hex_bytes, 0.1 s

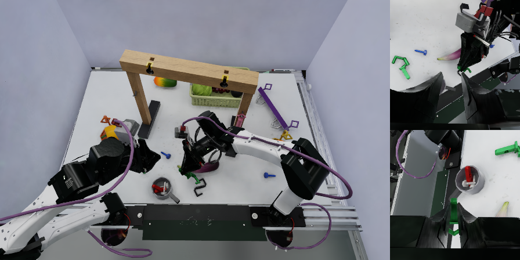R -34 807 308, -83 38 -40, -12 58 81, 12. L -125 689 313, 56 46 69, 82 -43 -38, 34. Camera 944, 1 86 51, 100 -1 0

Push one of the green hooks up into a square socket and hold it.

8968177FE8018918BFFFF7F67F78258077F87F9A00
